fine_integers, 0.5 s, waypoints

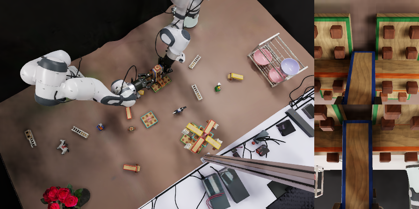R 295 -6 116, -8 96 -27, -100 -9 -1, 31. L 290 65 107, 3 -49 -87, 100 7 0, 32. Camera 724 -233 1329, -19 12 -97, 53 85 0
29537,-640,11647,-14838,13466,11138,3086,28988,6524,10742,18519,19961,-4952,3164

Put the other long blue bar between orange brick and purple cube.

29489,-660,11627,-14798,13472,11156,4820,28953,6470,10768,18505,19957,-4963,4832
